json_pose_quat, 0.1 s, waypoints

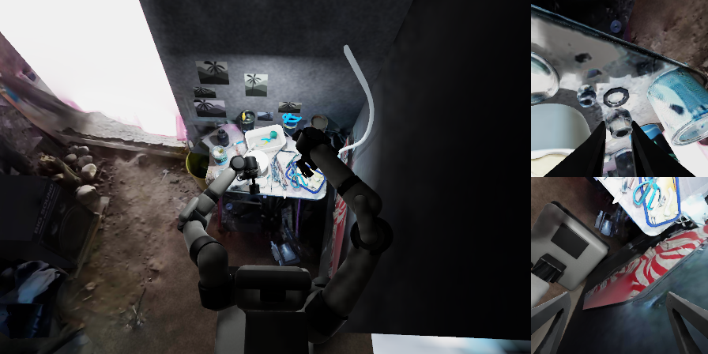R 401 -142 398, 1 1 -100, 67 -74 0, 89. L 529 122 69, 17 32 -93, -34 90 25, 22. Camera -102 31 1292, 46 -1 -89, 3 -100 2
{"right": {"position": [0.401, -0.142, 0.398], "rotation": [0.002, -0.932, -0.362, -0.004], "gripper": 0.089}, "left": {"position": [0.529, 0.122, 0.069], "rotation": [0.112, -0.160, 0.970, 0.148], "gripper": 0.022}}

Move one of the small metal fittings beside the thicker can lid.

{"left": {"position": [0.509, 0.116, 0.071], "rotation": [0.118, -0.126, 0.973, 0.151], "gripper": 0.007}}
